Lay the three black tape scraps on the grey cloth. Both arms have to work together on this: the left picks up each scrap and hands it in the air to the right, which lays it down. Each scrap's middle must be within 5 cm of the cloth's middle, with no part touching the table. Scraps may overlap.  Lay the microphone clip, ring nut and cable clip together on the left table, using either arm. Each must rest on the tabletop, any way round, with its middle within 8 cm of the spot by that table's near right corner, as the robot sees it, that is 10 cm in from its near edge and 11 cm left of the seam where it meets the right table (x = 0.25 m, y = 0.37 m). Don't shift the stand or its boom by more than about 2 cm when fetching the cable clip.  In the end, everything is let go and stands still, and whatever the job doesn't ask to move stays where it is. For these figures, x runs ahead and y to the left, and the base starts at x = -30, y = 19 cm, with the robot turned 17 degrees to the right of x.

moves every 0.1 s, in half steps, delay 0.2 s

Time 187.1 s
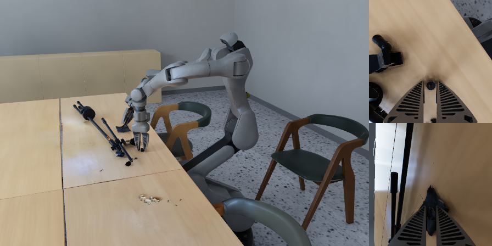C520 R396701791457571444543571556020e497616814 L439704699500600499596500473028e494570653 E500539

L500500498500500500495
L500500498500500500495
L500498500500500500495
L500498500500500500495
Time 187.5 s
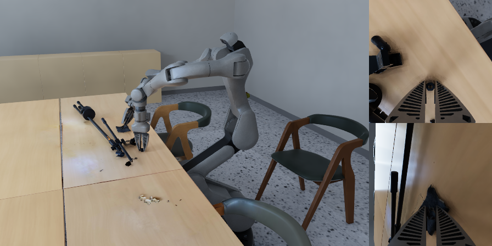C520 R396701791458571444543570556020e497615814 L439704699500600499596500473020e494570653 E500539

L500500500500500500495
L500500500500500500495
L500500500500500500495
L500500500500500500495
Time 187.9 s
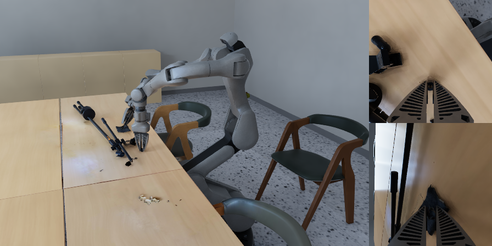C520 R397701791458571444543570556020e497615814 L439704699500600499596500473013e494570653 E500539

L500500500500500500495
L500500500500500500507
L500500498500500500495
hold
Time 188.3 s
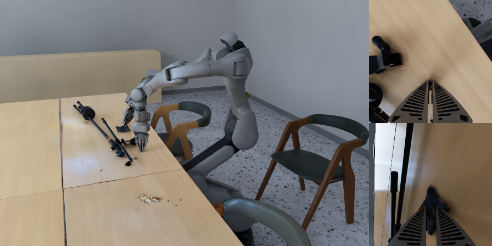C520 R397701791458571444543570556020e497615814 L439704699500600499596500473005e494570653 E500539

hold
hold
hold
L500500500500500500507
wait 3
L500500500500500500536
L500500500500500500536
L500500500500500500523
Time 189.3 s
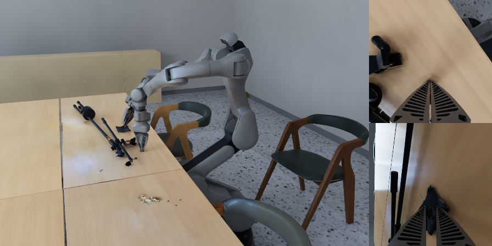C520 R397701791458571444543570556020e497615814 L440704699500600499596500473007e494570653 E500539

L500502500500500500505
hold
hold
hold
